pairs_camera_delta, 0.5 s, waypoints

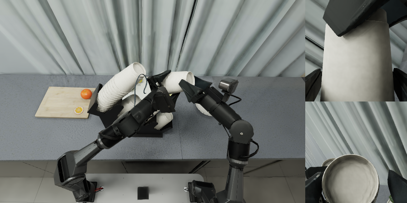R 122 -68 536, -64 -70 32, 63 -23 74, 74. L 70 -65 571, 66 -63 41, 44 77 47, 81. Camera 883, 3 -56 -83

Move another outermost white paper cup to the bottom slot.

R: position x=-2 y=+1 z=-3 rotation rx=+0.2 ry=-0.1 rz=-0.3 grip=-15 | L: position x=+0 y=-1 z=-1 grip=-6
